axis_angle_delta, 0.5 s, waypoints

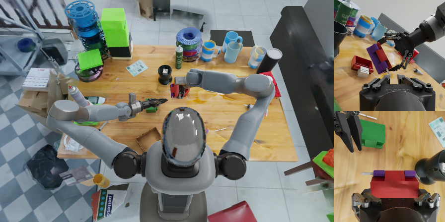R 576 -4 123, 31 30 -90, 94 7 35, 94. L 479 66 163, 44 -85 -30, -65 -53 54, 18. Camera -190 39 1229, 48 2 -88, 2 -100 -1

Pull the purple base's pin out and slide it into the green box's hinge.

right position: 0.0 0.0 0.0; rotation: -0.32 0.78 0.54 0.1; gripper: 5.3
left position: 1.1 -1.8 -2.2; rotation: -0.55 0.80 0.23 29.9; gripper: 1.7
